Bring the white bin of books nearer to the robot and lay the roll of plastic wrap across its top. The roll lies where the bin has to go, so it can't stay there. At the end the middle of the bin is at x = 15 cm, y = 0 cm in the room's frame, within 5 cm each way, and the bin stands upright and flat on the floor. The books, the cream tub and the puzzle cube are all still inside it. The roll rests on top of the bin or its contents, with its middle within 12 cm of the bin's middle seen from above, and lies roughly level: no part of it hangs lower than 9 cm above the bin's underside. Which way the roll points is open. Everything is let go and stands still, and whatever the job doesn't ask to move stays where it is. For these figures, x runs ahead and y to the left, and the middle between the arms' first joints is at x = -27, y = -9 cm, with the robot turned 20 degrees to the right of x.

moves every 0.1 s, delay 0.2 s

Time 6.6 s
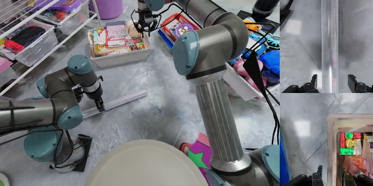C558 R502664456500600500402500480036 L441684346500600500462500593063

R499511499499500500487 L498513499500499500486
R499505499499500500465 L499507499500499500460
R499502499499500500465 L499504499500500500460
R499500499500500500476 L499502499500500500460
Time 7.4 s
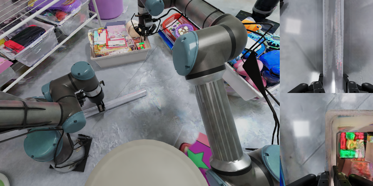C558 R501668456500600500402499480010 L441689345500600500461500592039

L499501499500500500461
L498501499
L498501499
L498501499
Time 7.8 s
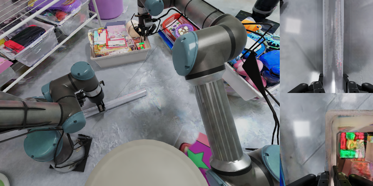C558 R501668456500600500402500479011 L441689346501600500461500592039

L498501499
L498501499
L498501499
L498501499
L498498499500502501490
L497495499500505501490
L496486498500512501490
L495478499500518501490
L495466499500526500490
L494459499500531500490
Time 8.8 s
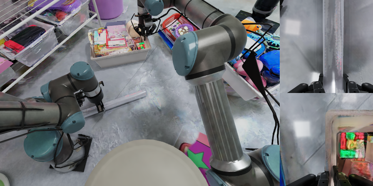C558 R501668456501600500402500480011 L440688345500600500465500594039

L492452499500536500490
L492449499500538500490
L491445498500539500490
L491443498500540500490
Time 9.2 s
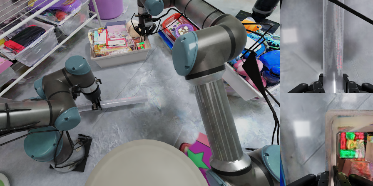C558 R501668456500600500402500480011 L439678345500600500493500600039

L491441498500540499490
L490439498500540499490
L491440498500539499490
L491441498500538500490
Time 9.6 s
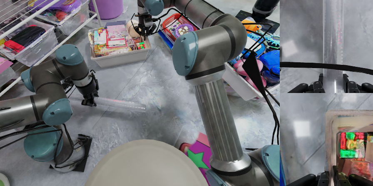C558 R501668456500600500402500480011 L437664344500600500526500597039

L492448498500533500490
L493454498500529500490
L494464499500522500490
L496473499500516500490
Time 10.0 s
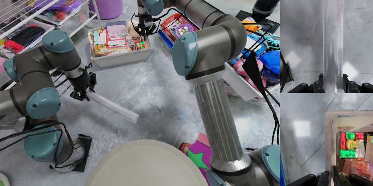C558 R501668456500600500402500480011 L435651344500600500554501584039

L497482500500510500490
L498489500501506500490
L499493500501503499490
L499496500
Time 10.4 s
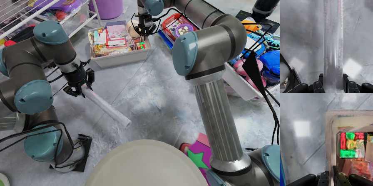C558 R501668456500600500402500480011 L434645343499600499564501577039

L500497500
L500498500
hold
hold
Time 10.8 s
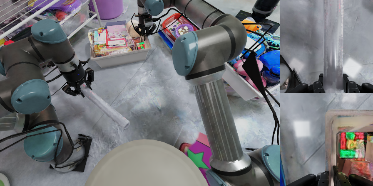C558 R501668456500600500402500480011 L433645343500600500565500576039

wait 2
R500497499
R500494499
R500493489500501500490
R500492480500502500490
R501494466500504500490
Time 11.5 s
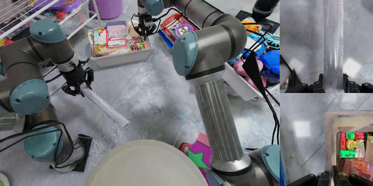C558 R501668455500600499402500480011 L433644343500600500565499576039

R500495454501505501490
R500497443501507501490
R500498436501508501490
R500499432500509500490
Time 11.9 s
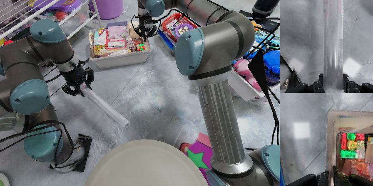C558 R502666447500600499401500483011 L433644343500600500565499576039

R500499430500510500490
R499499429500511500490
R498499428500512500490
R496500428500513500490
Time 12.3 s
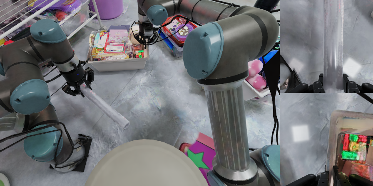C558 R502666431500600499400500491011 L433644343500600500565500576039

R494500428500514500490
R492500428500515500490
R491500428500515500490
R489499428500516500490
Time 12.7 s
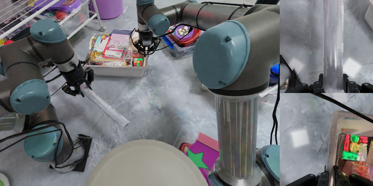C558 R501666414500600499400500502012 L434644343500600500565500576039

R488499429501516500490
R487499429501516500490
R485500430501517500490
R484500430500517501490
